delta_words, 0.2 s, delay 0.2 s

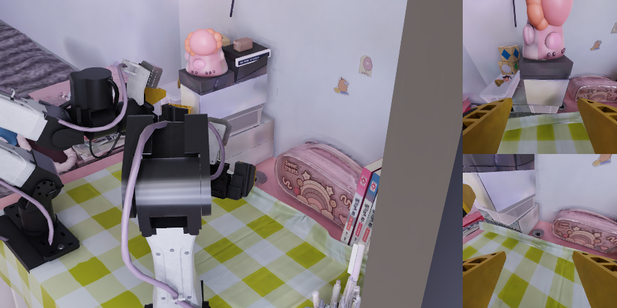R -20 598 937, 39 33 86, 91 0 -41, 94. L -115 539 1080, 78 6 62, 62 0 -78, 94. Camera 739, 0 52 85, 100 0 0

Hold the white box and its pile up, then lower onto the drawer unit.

R right 0 tipaway 0 L right 33 down 8 away 22 ccw 1 tipleft 1
